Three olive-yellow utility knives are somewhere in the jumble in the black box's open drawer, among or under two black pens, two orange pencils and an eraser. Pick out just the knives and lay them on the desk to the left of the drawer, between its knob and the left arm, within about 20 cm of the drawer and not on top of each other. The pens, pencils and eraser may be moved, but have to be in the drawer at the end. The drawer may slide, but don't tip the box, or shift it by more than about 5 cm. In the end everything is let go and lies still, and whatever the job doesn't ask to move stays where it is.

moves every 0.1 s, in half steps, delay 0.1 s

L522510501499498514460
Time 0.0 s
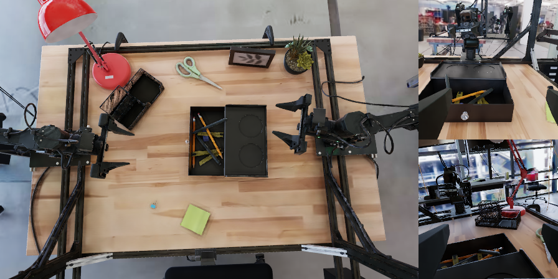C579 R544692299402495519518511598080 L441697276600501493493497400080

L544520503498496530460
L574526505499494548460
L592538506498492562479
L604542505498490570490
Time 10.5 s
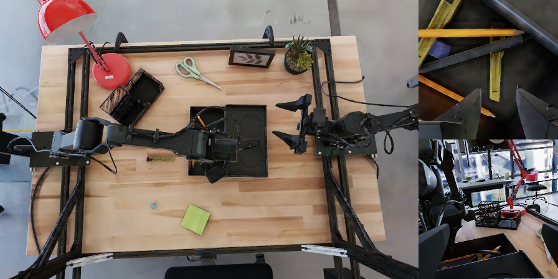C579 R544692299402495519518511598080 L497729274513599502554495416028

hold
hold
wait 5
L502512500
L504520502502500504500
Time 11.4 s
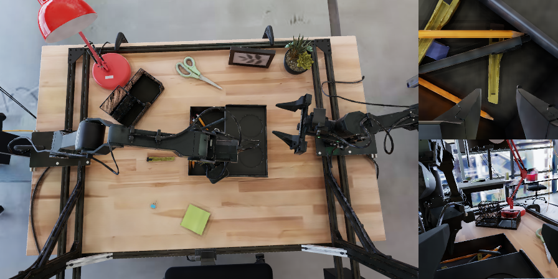C579 R544692299402495519518511598080 L497729274513599502553495415028

L506540504503500508500
L508550505503500510500
L506542502502500506500
L504528502
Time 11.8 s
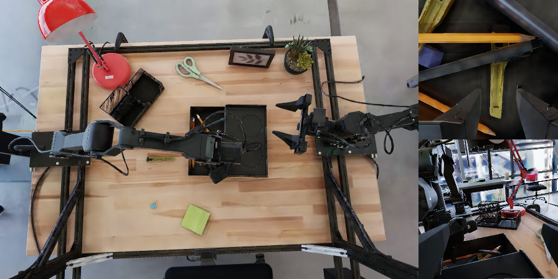C579 R544692299402495519518511598080 L498737275507600504553499415028

L502520502
L502518500
L500514500
L500510500
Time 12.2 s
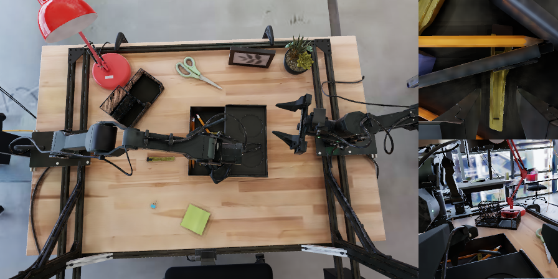C579 R544692299402495519518511598080 L498741275507600504553499415028

L500506502
hold
hold
hold
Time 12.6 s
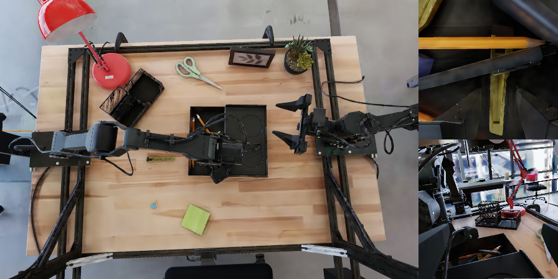C579 R544692299402495519518511598080 L498741275507600504553499415028

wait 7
L500500500500500500472
L498502498500500500472
L498500498500500500484
L498502500500500502487
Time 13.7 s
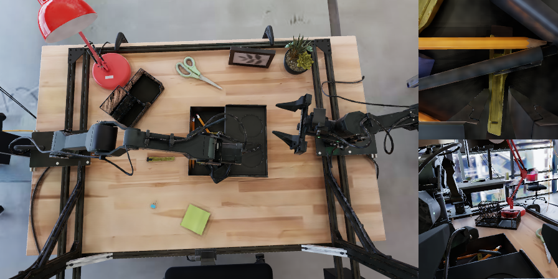C579 R544692299402495519518511598080 L498741275507600504553499415014

L500500502500500500487
L500500502500500500487
hold
hold
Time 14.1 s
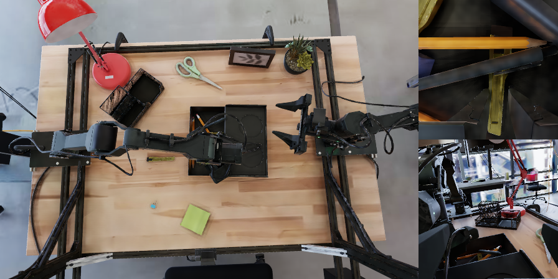C579 R544692299402495519518511598080 L498741275507600504553499415014

hold
hold
hold
hold
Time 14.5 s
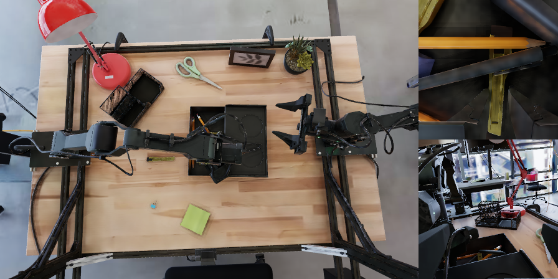C579 R544692299402495519518511598080 L498741275507600504553499415014

hold
L498494498497510508490
L494488496493522514490
L490484493493542516490
L491484491495558512490
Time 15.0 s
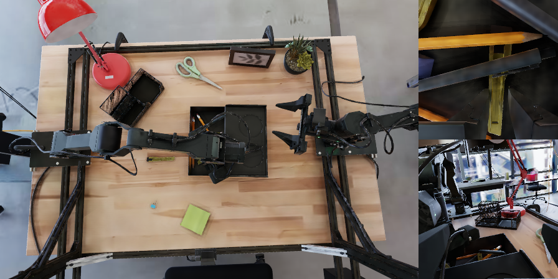C579 R544692299402495519518511598080 L497740275500600499541500409014

L490484493495568510490
L491488491497568510490
L490486493504568506490
L494482494508568501490
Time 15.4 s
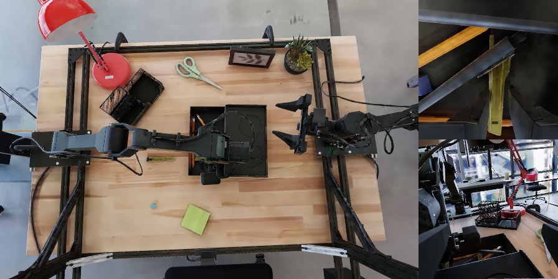C579 R544692299402495519518511598080 L495737273492600499495498400014

L496472498508558497490
L496464502508548495490
L487440509501518492490
L481424513493492492490
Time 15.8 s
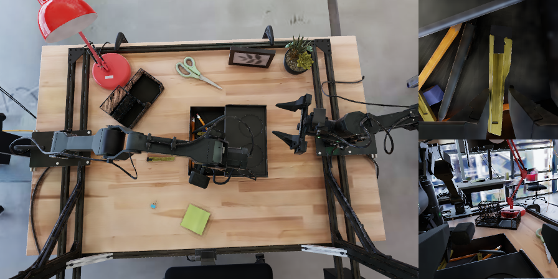C579 R544692299402495519518511598080 L494729273498600504465503406014

L483422515489482491490
L483436513490484495490
L487454509494490496490
L492466505496492496490
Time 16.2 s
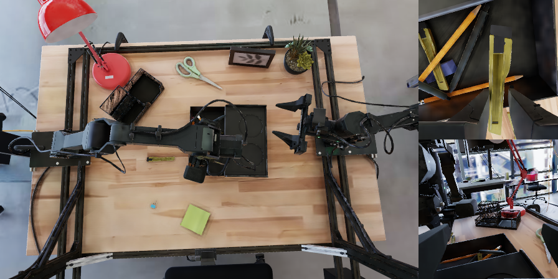C579 R544692299402495519518511598080 L491717276501600498475498403014

L498484502
L500492502
L500496500
hold
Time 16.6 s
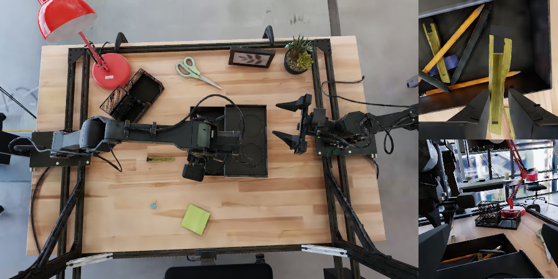C579 R544692299402495519518511598080 L491716276501600497476498403014

hold
L502496500
L502496500
hold
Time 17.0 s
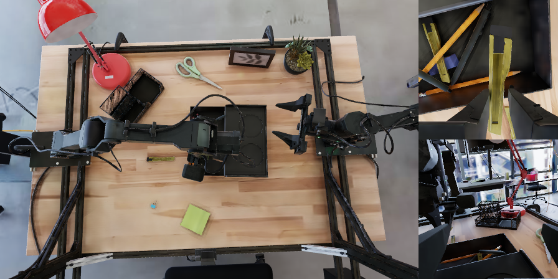C579 R544692299402495519518511598080 L491716276502600497476498403014

hold
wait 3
L474504504500496500490
L449506509500492500490
L413512518500484500490
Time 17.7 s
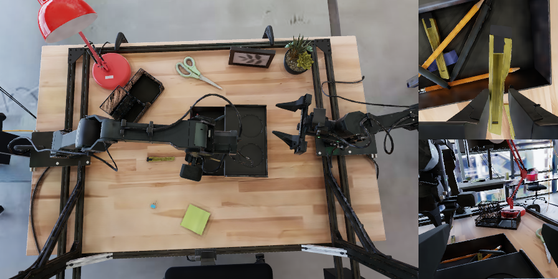C579 R544692299402495519518511598080 L486716277501600497478498402014

L390516521500482500490
L382528522502478500490
L386538523502478500490
L415560517502478500490
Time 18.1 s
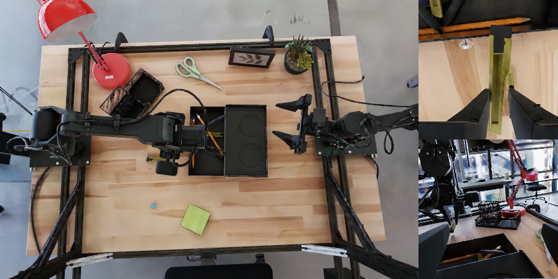C579 R544692299402495519518511598080 L461722281501600498494499400014

L441578512502480500490
L463586508500484500490
L472584506500486500490
L486558505500492500490
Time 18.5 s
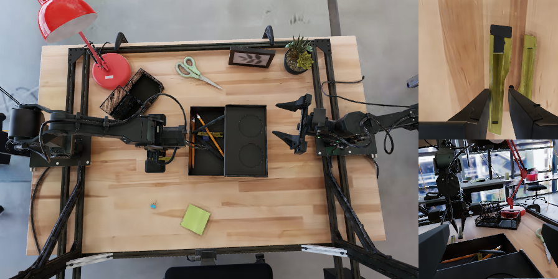C579 R544692299402495519518511598080 L453738283502600499505499400014

L494534502
L502516500
L498512500
L498506500
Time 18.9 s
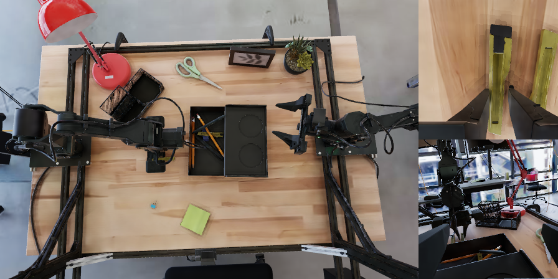C579 R544692299402495519518511598080 L453742283501600499505499400014

hold
hold
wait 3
L500500500500500500514
L502500500500500498513
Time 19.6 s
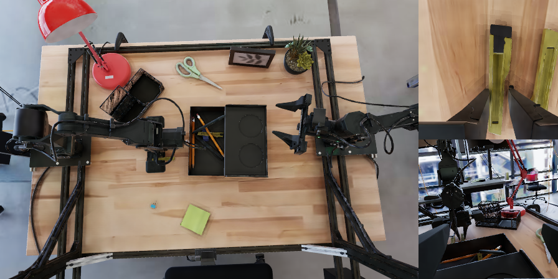C579 R544692299402495519518511598080 L453742283501600499505499400015

L500500498500500500511
hold
L506476502
L510450505
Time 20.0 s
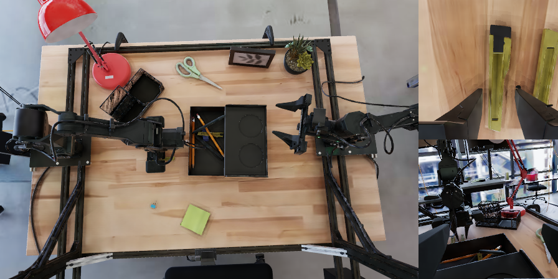C579 R544692299402495519518511598080 L454741283502600499505499400026

L531418514502498496500
L547402521502496494500
L578418535505482480500
L597442544508470470500
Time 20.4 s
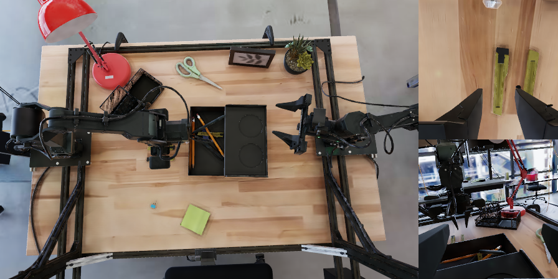C579 R544692299402495519518511598080 L465723288510599502513501401026

L611468551508466466500
L611478551508468466500
L595496544506472470500
L584502537506476474500
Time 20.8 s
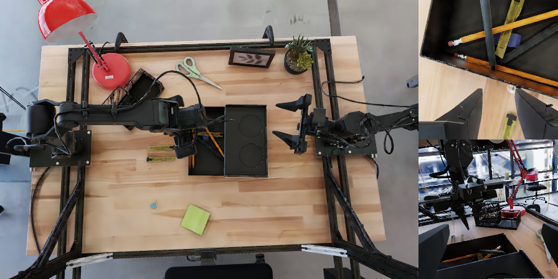C579 R544692299402495519518511598080 L484720297528595511532502405026

L558508526503482484500
L543508517503488488500
L519508509502494494500
L506502502
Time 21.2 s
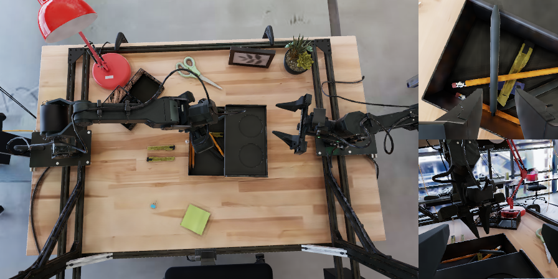C579 R544692299402495519518511598080 L493722301535592516541500409026

hold
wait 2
L504510502
L508520503
L514538507
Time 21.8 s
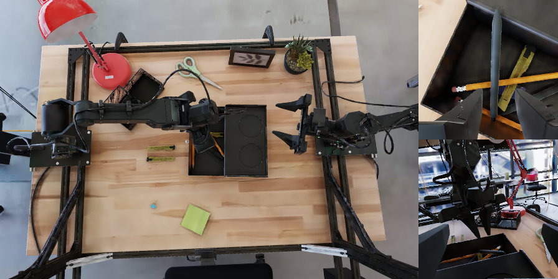C579 R544692299402495519518511598080 L494724302535592516541501409026

L517548509
L516540507
L510528503
L508518503
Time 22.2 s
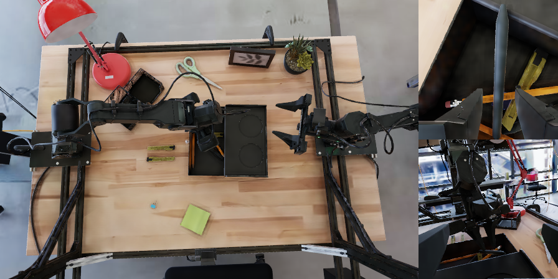C579 R544692299402495519518511598080 L496731303535592517541501409026

L506516502
L504512500
L504508502
hold
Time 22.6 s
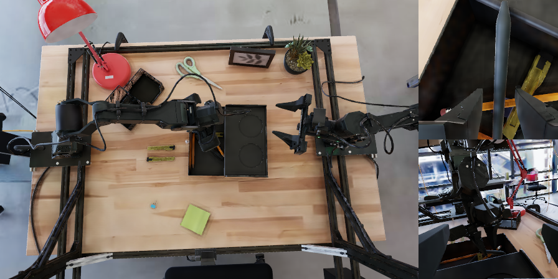C579 R544692299402495519518511598080 L497733304535592517541501409026

hold
hold
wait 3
L500502498500500500474
L498502500500500500474
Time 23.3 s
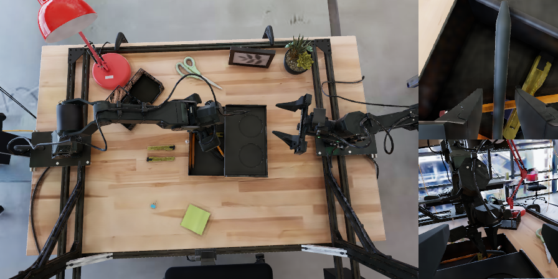C579 R544692299402495519518511598080 L497734304535592517541501409015

L498502500500500500486
L498502500500500500492
L500500502500500500492
L500500500500500500492
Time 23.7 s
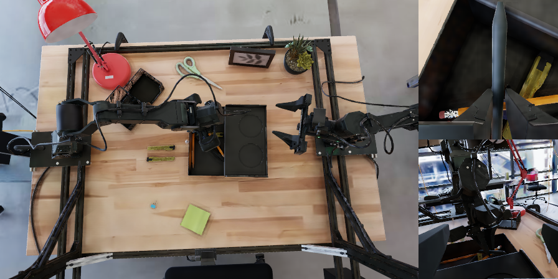C579 R544692299402495519518511598080 L497734303535592517541501409009

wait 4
L504490494500504500492
L509480491500506500492
L512476477500524500492
L512476467500542500492
L509484458500558500492
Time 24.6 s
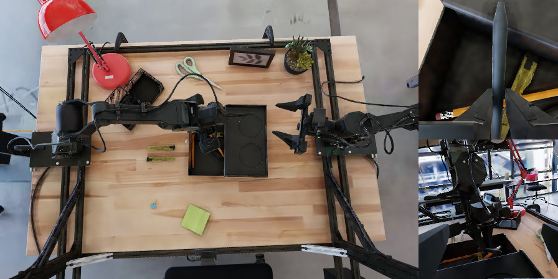C579 R544692299402495519518511598080 L499730300537592511526501403009

L503492456500566500492
L499498458500570500492
L497500454500570502492
L493502457502570504492
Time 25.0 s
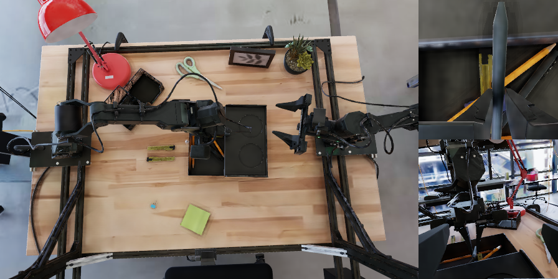C579 R544692299402495519518511598080 L499729290536593490474499403009

L491502457504570504492
L491506455504570504492
L491506457504568502492
L495514460519552511492
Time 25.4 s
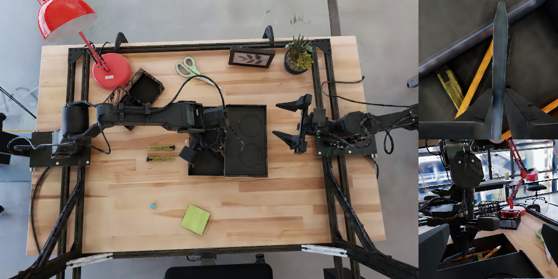C579 R544692299402495519518511598080 L497730283527593477437499423009

L494524464535534518492
L498532468550516525492
L502538476556508526492
L503530486539502517492
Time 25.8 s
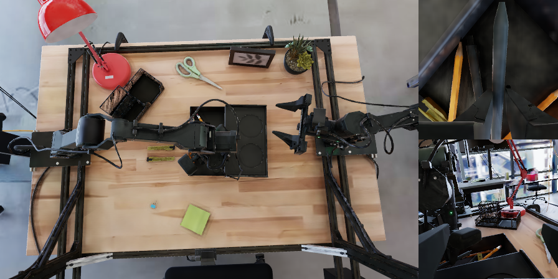C579 R544692299402495519518511598080 L497736276509600503423509437009

L501522492518500507492
L502514500
L500510500
hold
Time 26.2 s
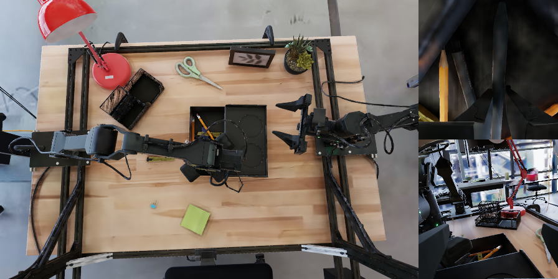C579 R544692299402495519518511598080 L497739275506599511423511438009

hold
hold
hold
L498500500500500500517
L498498500500500500517
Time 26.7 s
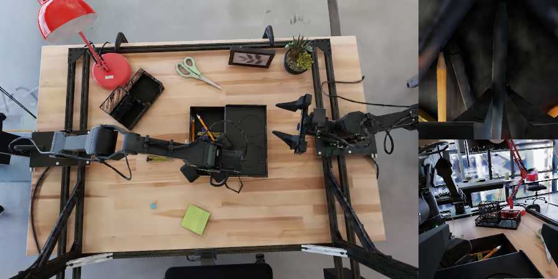C579 R544692299402495519518511598080 L497740275506599511423511438011

L502498500500500500514
hold
L498478498
L496456496
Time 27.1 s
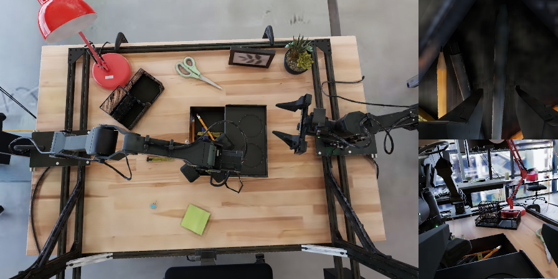C579 R544692299402495519518511598080 L497739275506599511423511438025

L501446510494484494500
L504444524489468487500
L509468545481450481500
L514486555477438477500
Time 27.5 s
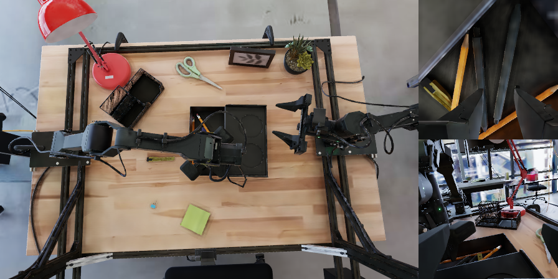C579 R544692299402495519518511598080 L497729279511599506437512423025

L518498559475434476500
L516498561475434476500
L517496553479442479500
L513498547481450483500
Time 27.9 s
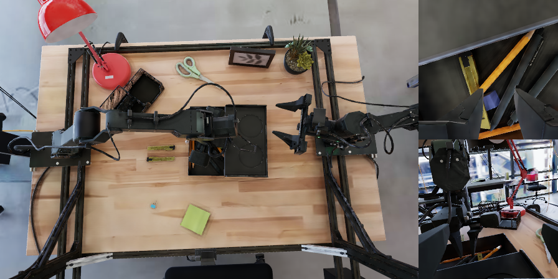C579 R544692299402495519518511598080 L501729291525597500480505402025

L508498533487464487500
L507498522491474489500
L503498510496488496500
L502496502
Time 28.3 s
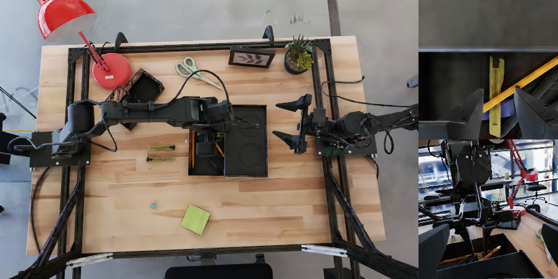C579 R544692299402495519518511598080 L502729296532595499499499400025

L502496500
hold
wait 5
L504510500
L506522500
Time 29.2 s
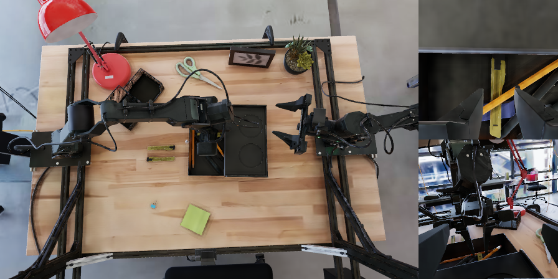C579 R544692299402495519518511598080 L502729296532595499499499400025

L514536497
L518546497500502500500
L514540497
L510526499
